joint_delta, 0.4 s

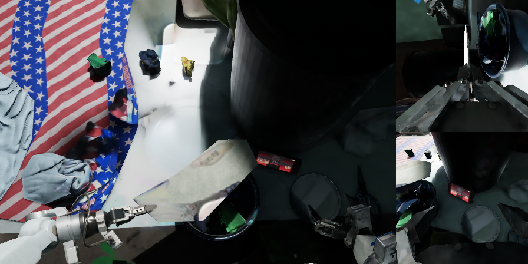R joints -121 50 42 115 34 -2 -7, 299 -321 228, 79 23 -57, 26 -96 -3, 101. L joints 54 -38 31 -67 86 -26 -65, 302 132 195, 23 -97 -8, 5 9 -99, 2. Camera 99 22 1188, 39 -1 -92, -4 -100 0

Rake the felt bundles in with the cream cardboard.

L539562452419434577589498
